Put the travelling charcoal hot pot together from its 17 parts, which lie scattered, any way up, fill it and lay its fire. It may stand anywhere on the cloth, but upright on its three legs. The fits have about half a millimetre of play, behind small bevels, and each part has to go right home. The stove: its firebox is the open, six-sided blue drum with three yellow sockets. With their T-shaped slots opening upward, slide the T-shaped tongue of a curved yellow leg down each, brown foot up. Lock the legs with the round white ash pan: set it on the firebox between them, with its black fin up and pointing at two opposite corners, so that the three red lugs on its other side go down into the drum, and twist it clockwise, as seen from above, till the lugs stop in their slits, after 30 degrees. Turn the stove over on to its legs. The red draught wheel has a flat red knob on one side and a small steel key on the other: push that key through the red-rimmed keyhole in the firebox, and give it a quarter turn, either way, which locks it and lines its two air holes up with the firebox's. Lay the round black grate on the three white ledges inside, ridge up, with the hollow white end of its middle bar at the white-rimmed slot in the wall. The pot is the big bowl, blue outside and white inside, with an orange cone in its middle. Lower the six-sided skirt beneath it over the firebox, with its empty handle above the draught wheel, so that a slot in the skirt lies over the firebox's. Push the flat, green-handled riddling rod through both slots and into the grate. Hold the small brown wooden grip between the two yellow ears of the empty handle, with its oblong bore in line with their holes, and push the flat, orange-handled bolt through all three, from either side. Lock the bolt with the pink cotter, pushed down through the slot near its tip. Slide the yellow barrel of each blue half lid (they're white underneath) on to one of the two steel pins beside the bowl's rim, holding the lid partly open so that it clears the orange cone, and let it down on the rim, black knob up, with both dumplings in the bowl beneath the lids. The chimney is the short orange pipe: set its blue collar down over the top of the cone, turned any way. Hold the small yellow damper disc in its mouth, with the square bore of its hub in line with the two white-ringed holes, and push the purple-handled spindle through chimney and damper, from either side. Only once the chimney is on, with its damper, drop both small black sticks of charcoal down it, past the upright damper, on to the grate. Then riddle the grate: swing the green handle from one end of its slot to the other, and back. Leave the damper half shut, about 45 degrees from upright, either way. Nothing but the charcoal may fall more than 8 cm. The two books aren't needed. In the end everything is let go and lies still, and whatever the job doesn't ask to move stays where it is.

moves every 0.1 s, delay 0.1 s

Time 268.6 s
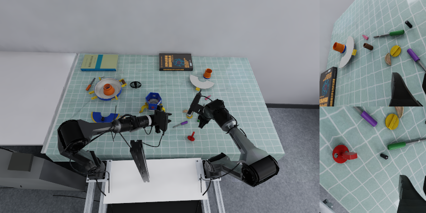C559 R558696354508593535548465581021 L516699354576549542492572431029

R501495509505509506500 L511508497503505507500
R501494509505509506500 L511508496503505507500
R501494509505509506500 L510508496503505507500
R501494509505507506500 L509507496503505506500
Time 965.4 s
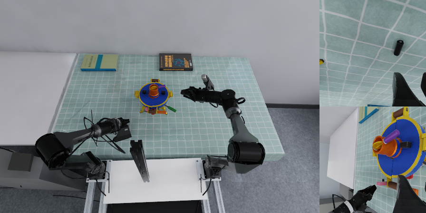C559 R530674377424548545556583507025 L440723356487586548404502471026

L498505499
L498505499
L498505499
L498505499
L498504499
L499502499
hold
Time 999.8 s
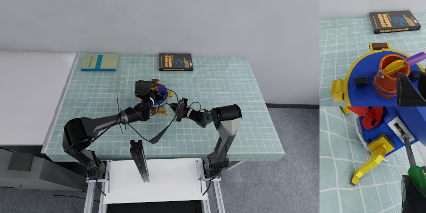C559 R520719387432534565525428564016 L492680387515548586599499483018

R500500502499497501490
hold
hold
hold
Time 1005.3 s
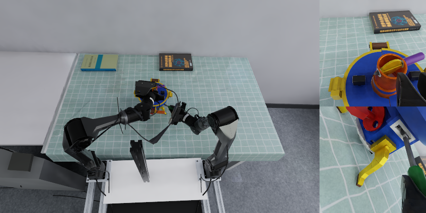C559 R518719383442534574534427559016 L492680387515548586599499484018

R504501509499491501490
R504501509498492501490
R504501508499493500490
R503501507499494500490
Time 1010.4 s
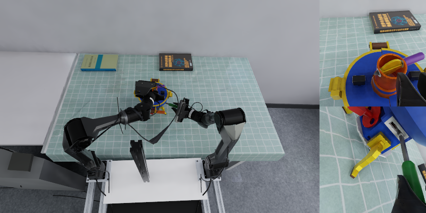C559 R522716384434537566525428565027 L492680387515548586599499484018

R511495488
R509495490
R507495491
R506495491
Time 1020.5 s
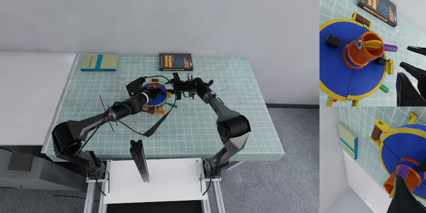C559 R510687397437563545518569429031 L495674380536557573582443504018

R487503505501497501500
R487503505
R488502503
R488502503
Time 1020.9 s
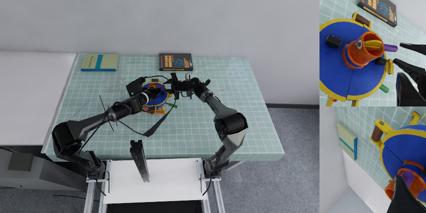C559 R508689399436563545518569429031 L495674380536557573582443504018

R488502503
R489501503
R491500503
R492500502
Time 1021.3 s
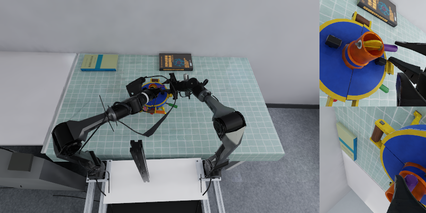C559 R506691400436563545518569429031 L495674380536557573582443504018

R492499501
R493498500
R493498500
R493498500
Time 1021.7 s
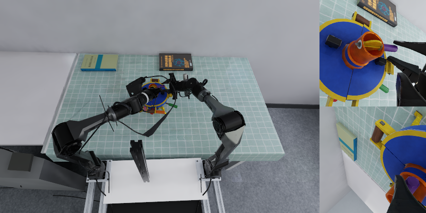C559 R506691400436563545518569429031 L495674380536557573582443504018

R493497500
R494497500
R494498500
R494498500
R494498500
R494498500
R494498500
R494498500
R494498500
R494498500
R494498500
R495498499
R496499499
R498500499
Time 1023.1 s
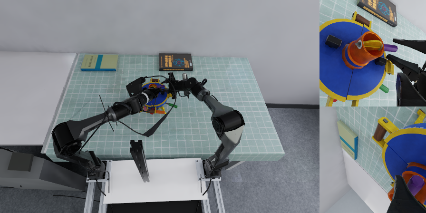C559 R505691401436562545518569430031 L495674380536557573582443504018

R499500499
R499500498
R499500498
R499500498
R499500498
R499500498
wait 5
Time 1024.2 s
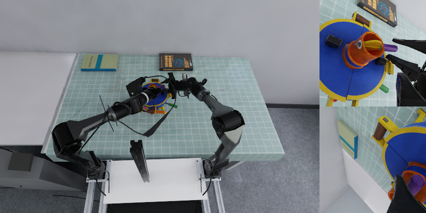C559 R505691400435562544519569430031 L495674380536557573582443504018

hold
hold
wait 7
R500500500500500500469
R500500500500500500469
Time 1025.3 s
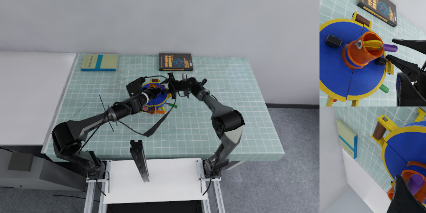C559 R504691400435562544519569430024 L495674380536557573582443504018

R500500500500500500483
R500500501500500500487
R500500500500500500487
R500500500500500500487
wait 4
R500500501499500500490
R501500502497501499490
R501500501492501498490
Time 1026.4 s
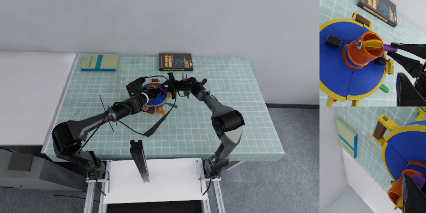C559 R504690400435562544519569430014 L495674380536557573582443504018

R501500501487501497490
R502501500483501496490
R503501500481501495490
R503501499481502495490
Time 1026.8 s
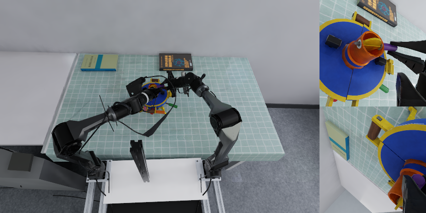C559 R504690400437570534522559422013 L495674380536557573582443504018

R504501499482502495490
R504501499486502496490
R504501499490502497490
R503501500494502498490
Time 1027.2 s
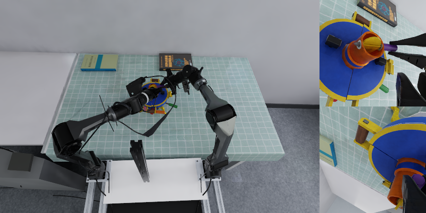C559 R504690400441578521525543413013 L495674380536557573582443504018

R503501501497502499490
R503501501
R503501501
R502501501
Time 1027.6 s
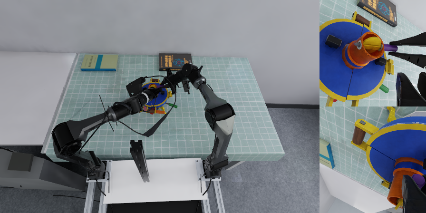C559 R504690400441579519525540412014 L495674380536557573582443504018

R502501501
R503501501
R503501501
R503501501
R503501501
R503501501
R502501501
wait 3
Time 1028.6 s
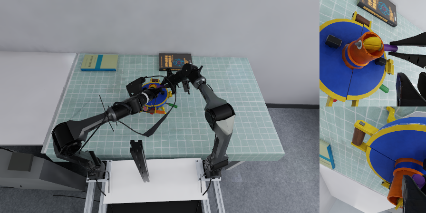C559 R504690400442579519524539411014 L495674380536557573582443504018

R501501500500500499514
R501501500500500499512
R501500500500500500509
R500500501
hold
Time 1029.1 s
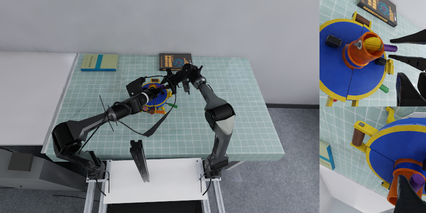C559 R504690400442579519524539411024 L495674380536557573582443504018

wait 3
R502498499
R504495499
R509489497
R512483496
R511482496
R509484496
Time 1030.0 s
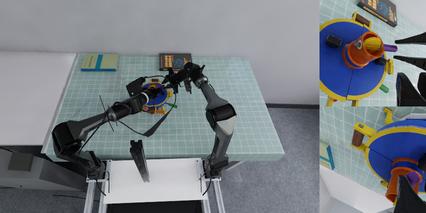C559 R507688399442579518524538411024 L495674380536557573582443504018

R506490497
R503494498
R502495499
R501495499
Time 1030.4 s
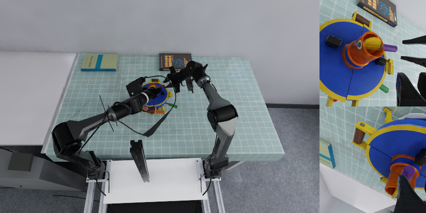C559 R508686399442579518524538411024 L495674380536557573582443504018

R501496500
R501496500
R501496499
R501496499
R501496499
R501496499
R501496499
R501496500
R501497500
R501498500
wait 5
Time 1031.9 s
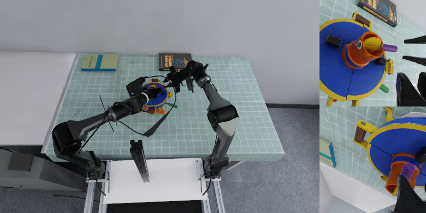C559 R508685398441579519524539411024 L495674380536557573582443504018

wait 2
R502500494501499498507 L495500502500500502500
R504500488502497496507 L489501504500499503500
R511500476503494492500 L475502508500498506500
R517503467504491489500 L464502511500496508500
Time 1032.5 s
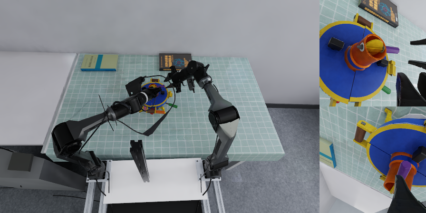C559 R510683397443580520525540412031 L493674381535558573583444504018

R513504471504491490500 L469502509499497507500
R513506473504490489500 L467504507499496508500
R514508474504490488500 L462505506498496509500
R515509472504489488500 L459505506498496510500
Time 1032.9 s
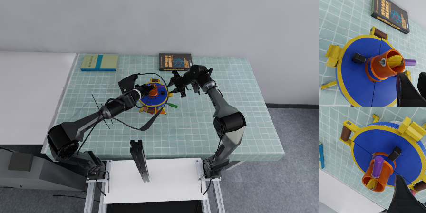C559 R516683388450585520537541416031 L482675385528560575587451507018

R514511477505488487500 L456505505498496510500
R511513483505488487500 L455506503497497510500
R509514487505488487500 L456506502497497510500
R507515491505488487500 L456506500496497510500
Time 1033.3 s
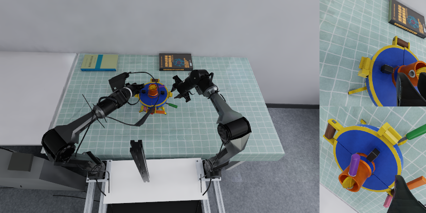C559 R520685381460589520551540424031 L468676387519564575591460511018

R506515494505488487500 L456506498496497510500
R505515497505488488500 L457507496496498509500
R505515498505487487500 L458507494495498509500
R504514499506487487500 L462507493495498508500
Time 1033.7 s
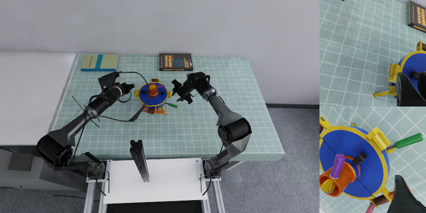C559 R523688379470593520565535432031 L454677387510568573594470515018

R503513500505488488500 L469506492496499507500
R504514501506486487500 L476505493496499505500
R504515502507484485500 L480504493497500504500
R505515503507482483500 L488503495497500503500
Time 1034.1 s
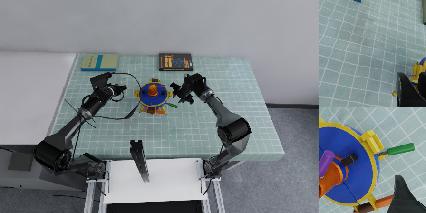C559 R525691379480596522577529443031 L444678386504571571596477517018

R504515503507482483500 L494503496
R504514504507481483500 L497502497
R503515504507481483500 L499501498
R502513505507481483500 L499501498
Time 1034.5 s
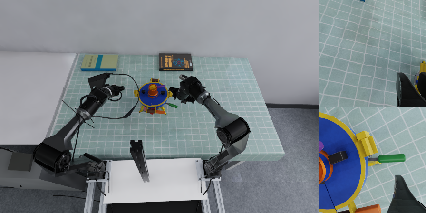C559 R528693379493596527590518461031 L441679385503572570596479517018

R502512506507481483500
R501511506507480482500
R500510506507480482500
R499509506506480482500
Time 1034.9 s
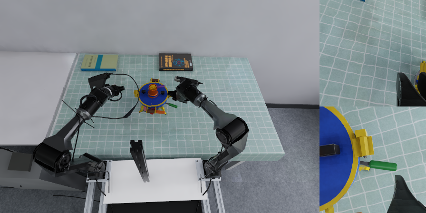C559 R529695380505594534598502480031 L441679385503572569596480517018

R499508506506480483500
R497507506506480483500
R496506506506480483500
R496506505504486488500
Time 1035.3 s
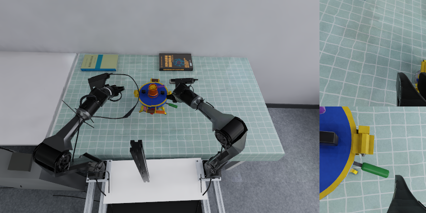C559 R530695382514589543599485499031 L441679384502573569596480518018

R496507503502491493500
R496508502500495496500
R496508501500496498500
R496508501499497498500
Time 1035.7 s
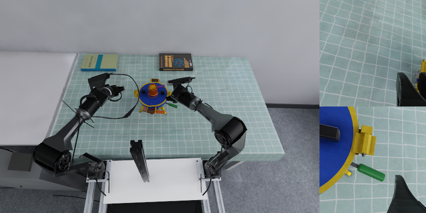C559 R530695383517587546597478506031 L441679384502573569596480518018

R495507500499497498500
R495507500499497498500
R496506500500497499500
R496506500500497499500
R496506501500497499500
R496506501
R496506500
R496506500
R497506500
R496505500
R496505500
R496505501
R496505501
R495504502502492494500
R494503504504486488500
R493502505505482484500
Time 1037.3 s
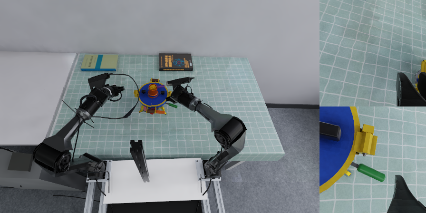C559 R530695383518586548596475509031 L441679384502573569596480518018

R492502506506480483500
R491503506506480482500
R490503506506480482500
R488502505505480482500
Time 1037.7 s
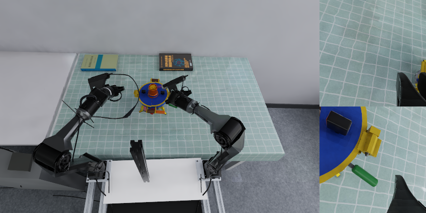C559 R529693385522579557588458524031 L441679384502573569596480518018

R487501505505480482500
R486501504506480482500
R485500504506480482500
R483500504506480482500
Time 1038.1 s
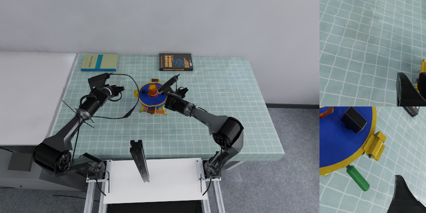C559 R526691387524570567572441536031 L441679384502573569596480518018

R482500503506480482500
R481500502506480482500
R481500501506480482500
R479499501506480481500
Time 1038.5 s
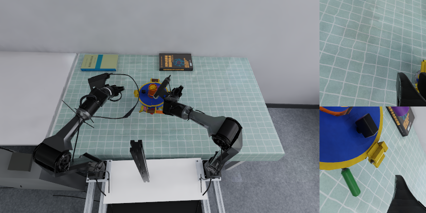C559 R522689388522561577552426543031 L441679384502573569596480518018

R478499500506480481500
R477499499506481481500
R477500498507481481500
R477500497507482482500
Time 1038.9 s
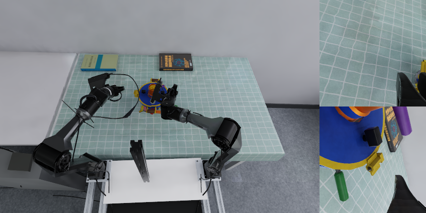C559 R516686388517551585529415545031 L441679384502573569596480518018

R477501496506483484500
R480502496504486486500
R483504497503488488500
R486505497503490490500
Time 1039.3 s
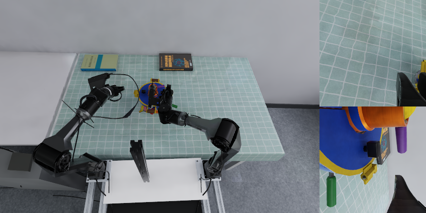C559 R511683388510542590509409542031 L441679384502573569596480518018

R486506496502490491500
R486506496502491491500
R488507496501493493500
R489507496501493493500
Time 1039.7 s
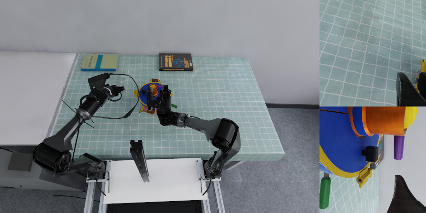C559 R508682387506538592499408538031 L441679384502573569596480518018

R489507496501493493500
R490507497501494494500
R492508497500495495500
R494509498499497496500
